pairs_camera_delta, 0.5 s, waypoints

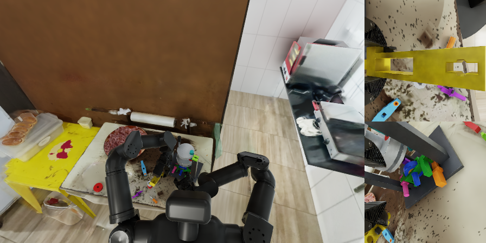R -7 343 1073, -20 -1 98, -84 52 -17, 53. L -144 346 1159, -25 71 66, -90 -41 10, 43. Camera 1207, 2 -68 -73

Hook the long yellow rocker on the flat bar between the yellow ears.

R: position x=-22 y=+8 z=-2 rotation rx=+5.4 ry=-2.2 rz=-5.3 grip=-1 | L: position x=+3 y=+10 z=-20 rotation rx=-4.8 ry=-1.4 rz=+3.0 grip=-43
